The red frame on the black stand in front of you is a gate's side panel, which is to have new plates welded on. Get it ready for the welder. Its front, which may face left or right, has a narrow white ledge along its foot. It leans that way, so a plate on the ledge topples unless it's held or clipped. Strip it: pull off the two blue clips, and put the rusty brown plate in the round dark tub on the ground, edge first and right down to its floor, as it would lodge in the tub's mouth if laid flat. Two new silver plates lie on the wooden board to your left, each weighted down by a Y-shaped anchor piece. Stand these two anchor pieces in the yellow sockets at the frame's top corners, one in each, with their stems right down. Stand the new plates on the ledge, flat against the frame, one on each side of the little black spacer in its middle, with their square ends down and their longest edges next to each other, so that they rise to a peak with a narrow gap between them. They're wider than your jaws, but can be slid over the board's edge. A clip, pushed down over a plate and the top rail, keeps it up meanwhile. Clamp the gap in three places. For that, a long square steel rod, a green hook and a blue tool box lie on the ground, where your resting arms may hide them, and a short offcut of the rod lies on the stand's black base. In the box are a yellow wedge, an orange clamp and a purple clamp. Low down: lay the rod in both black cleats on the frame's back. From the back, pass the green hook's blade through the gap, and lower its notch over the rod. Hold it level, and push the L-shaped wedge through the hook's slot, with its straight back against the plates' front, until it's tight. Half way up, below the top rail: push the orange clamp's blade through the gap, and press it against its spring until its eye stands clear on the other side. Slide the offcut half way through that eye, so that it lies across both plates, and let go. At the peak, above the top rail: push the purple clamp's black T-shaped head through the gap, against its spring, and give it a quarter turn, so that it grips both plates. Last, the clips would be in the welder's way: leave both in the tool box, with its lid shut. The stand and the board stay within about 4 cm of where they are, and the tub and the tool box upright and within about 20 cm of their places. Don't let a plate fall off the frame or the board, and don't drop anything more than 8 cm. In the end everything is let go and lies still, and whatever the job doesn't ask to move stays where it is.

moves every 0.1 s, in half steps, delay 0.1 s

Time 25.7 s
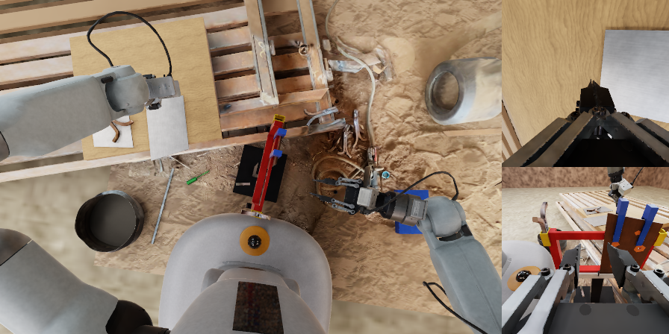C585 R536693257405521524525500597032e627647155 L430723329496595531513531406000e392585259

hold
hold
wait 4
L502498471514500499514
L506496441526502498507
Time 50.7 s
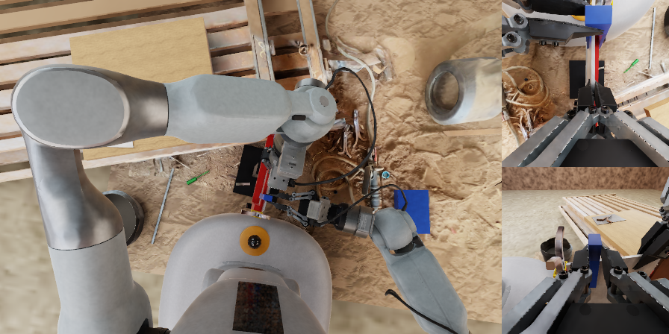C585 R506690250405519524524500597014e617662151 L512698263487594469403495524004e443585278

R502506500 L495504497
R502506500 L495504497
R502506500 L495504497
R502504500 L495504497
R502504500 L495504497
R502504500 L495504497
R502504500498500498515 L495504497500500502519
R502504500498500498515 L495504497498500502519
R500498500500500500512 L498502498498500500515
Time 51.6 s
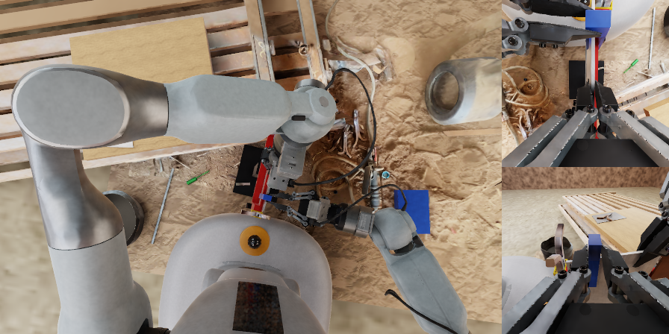C585 R507692250405521524524501597023e617662151 L511699262486594469403494525016e443585278

R498494498 L502500502500500500506
R498496498
R498496500
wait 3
L504476509
L508452517
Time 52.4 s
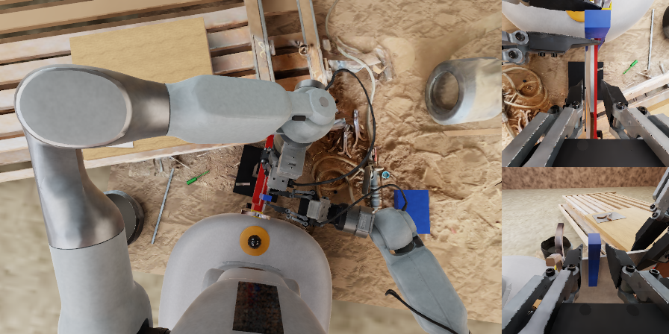C585 R507691249405520524524501597027e617660151 L511698262486594468403494525021e443584278

R525494495 L511452522509500496500
R552488487 L508466521517500494500
R565498507 L503480512521502493500
R566506531 L504488509523502493500
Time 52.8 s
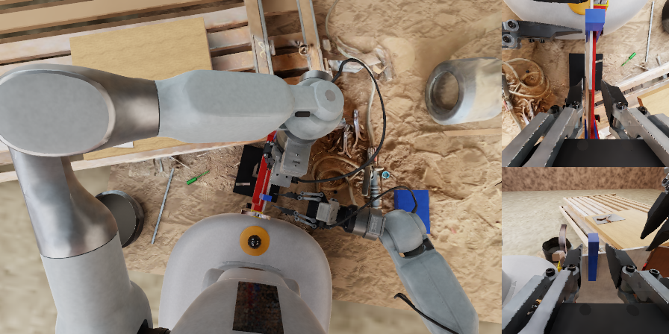C585 R514689249405519523524501597027e620657150 L513690267489597479403494524021e442578275

R547508531 L500492500514502497500
R539506541 L500496500514502497500
R539504551 L502498508521502493500
R540506555 L501496504519504494500
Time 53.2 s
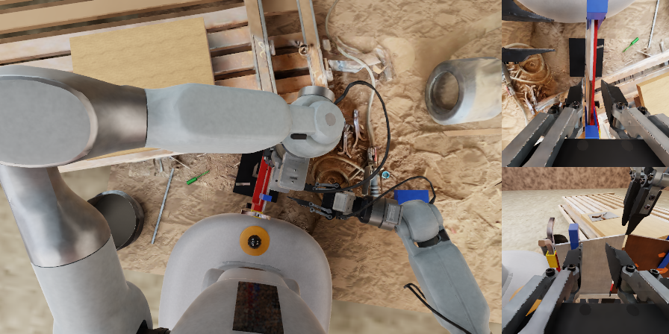C585 R523689257405520523524501597027e621657155 L514689269493599493403495523021e440573273

R529504559 L500498502518504496505
R522498567 L501498504522502495505
R518496564 L500498502520502496500e486504501
R516496564 L498498500518504496500e485510505
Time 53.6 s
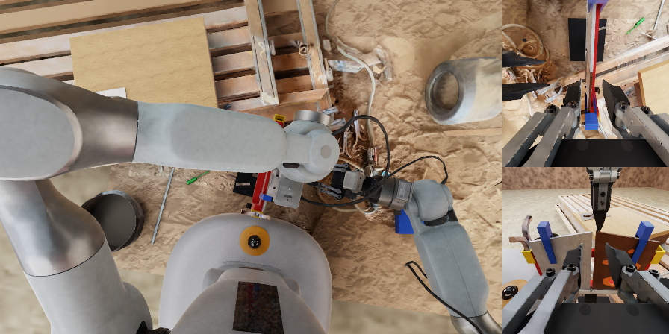C585 R527689269405520523524501597027e620663164 L515688272496600509403494523026e439570271

R514498565 L500500502517502494500
R515498560 L502500500517502494500
R510500539 L500500498510502498500
R502506530 L498500498508504498500e493512506
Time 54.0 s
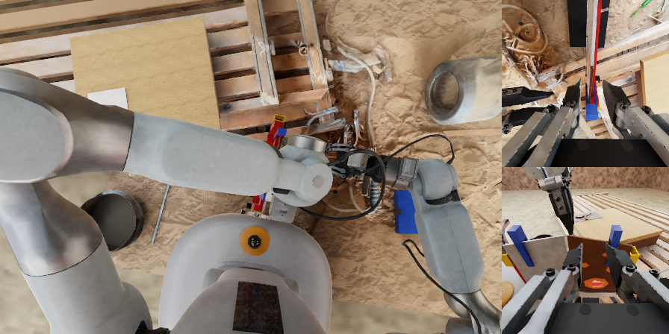C585 R529687280405520524524501597027e618668173 L515688272499598519403495524026e438571271

R494510528 L499500504510502498500e491516508
R494510528 L499502496508500498500
R496508521498500498500 L500500498506502499500
R497508517 L500500498506502499500
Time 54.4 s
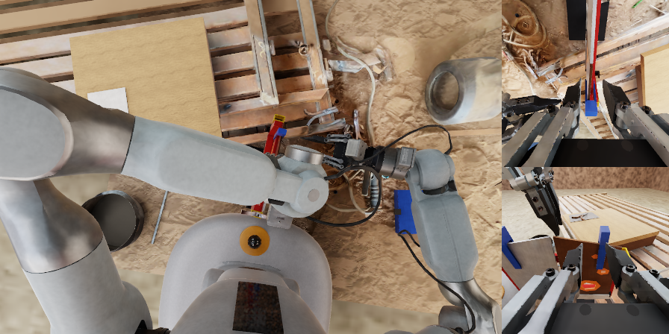C585 R528688285405520524524501597027e616670178 L515688273501597526403495524026e437572272

R497508515
R499508513 L500500498504502499500e495514507
R499508513 Le493516508
R499508513 L499502496503500497500
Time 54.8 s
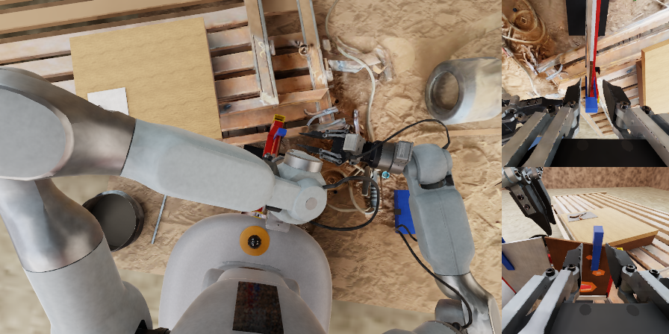C585 R527689288405520523524501597027e615671181 L515688274502596529403495524026e437573272

R498506511
R499506506e506494507 L499502496
R500506502e507492503
R504504501
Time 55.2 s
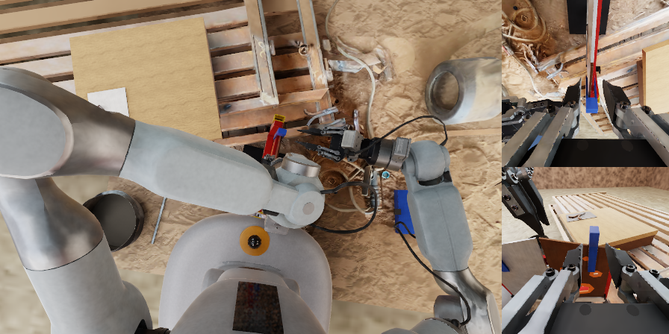C585 R526689289405521523524501597027e615672183 L515688274503595530403495524026e437573273

R504502501
R502502502
R502502500
hold
R477506507502500498500 L498526509
R454510514 L497550515502500502500
R447506509 L495552513
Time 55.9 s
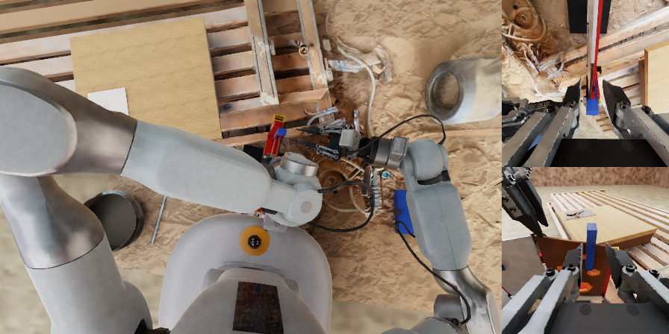C585 R523691291405522524525501597027e614673184 L515693275503595531403495524026e437576274

R457504507 L501540512e504542520
R470502504 L503526512e496540517
R480500502 L501518504
R490500502 L503504503
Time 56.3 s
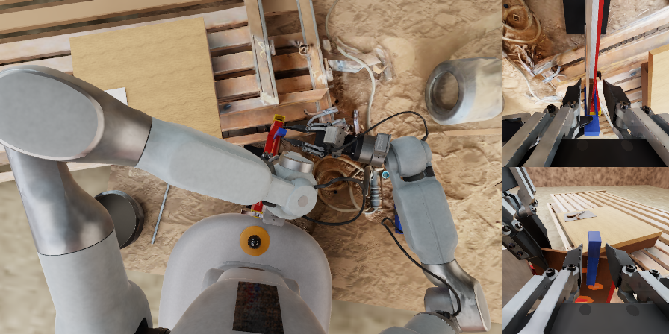C585 R517692292405521524524501597027e612675187 L515699277502595531403494524026e439582277

R494500501
R496500501502500500472 L501500504500500500474
R498500498502500500472 L501500504500500500474
R498500498500500502482 L500500502500500500483
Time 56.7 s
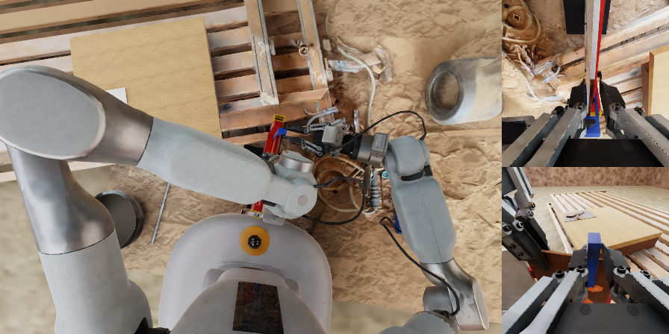C585 R516692292405521524524500597014e611676187 L515699277503595531403495524004e439582277

R498500498500500502487
R498500498500500500487
R498500498500500500487
R500472498
R502442498
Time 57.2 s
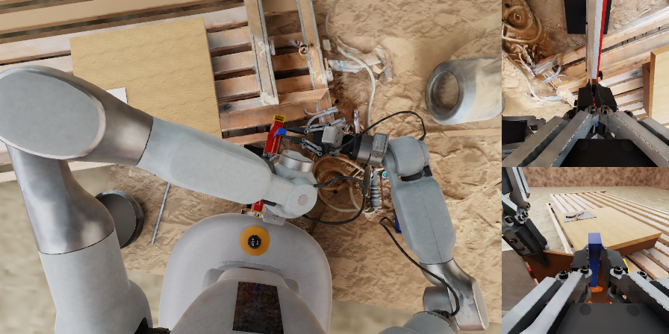C585 R516691292405521524525501597014e612675187 L515699277503595531403495524004e439583277

R502452502
R503456503 Le491516506
R502456502 Le491520506
R505450503
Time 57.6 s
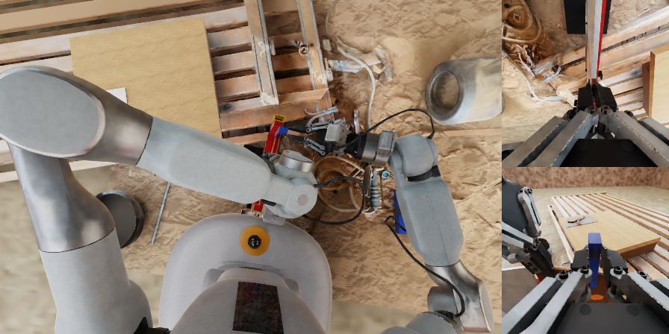C585 R516681291405521524524501597014e613673187 L515699277503595531403495524004e438584277

R502470502
R502476502
R502474502
R505472503
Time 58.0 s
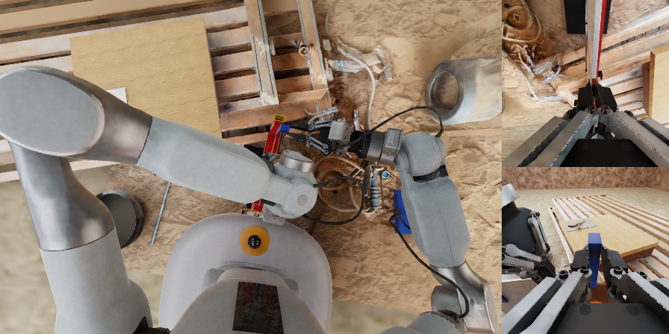C585 R516676291405521523524501597014e614672188 L515699277503595531403495524004e438585278

R505478503
R503482503
R503484503
R503482503
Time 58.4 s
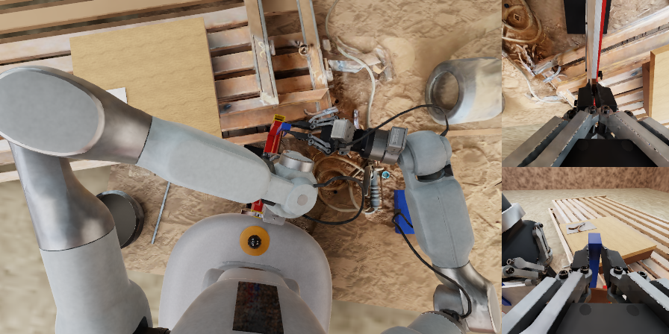C585 R517673291405521523524500597014e615671189 L515699277502595531403495524004e438585278

R505482503
R505484503
R503492503
R502496502
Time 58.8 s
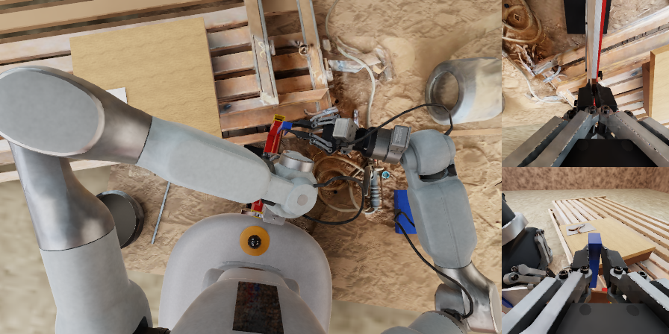C585 R517671291405521524524500597014e615671189 L515699277503595531403495524004e438585278

R502496502
R502496502
R503496503
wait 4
R529502494 L500486500
R558504486 L502472500
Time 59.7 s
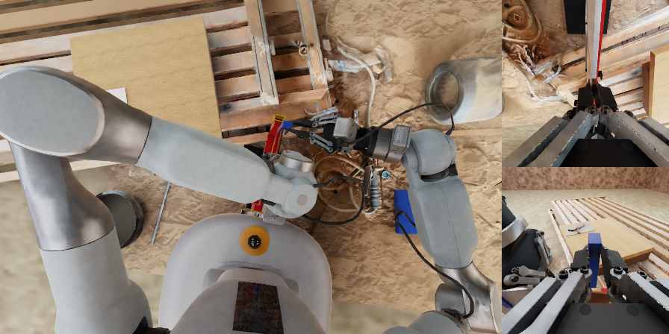C585 R519670291405521523524500597014e617670188 L515699277502595531403495524004e438584277

R559508487 L502472502
R555510482 L514458499
R560512475 L523442495
R546514484 L524454499
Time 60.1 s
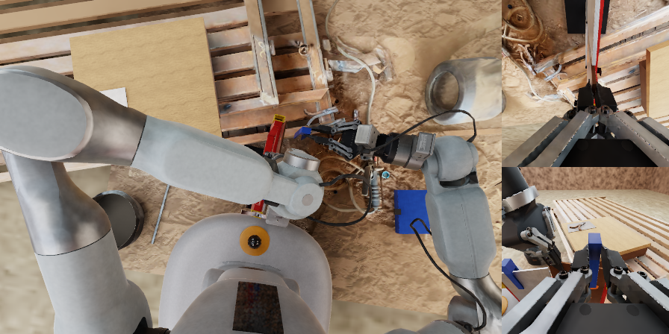C585 R531671287405521524524500597014e620665181 L516690276501595531403493524004e437580276

R521520475 L521450502
R509524457 L516436501e495452477
R508530449 L520422506e493440469
R504518469 L516450507
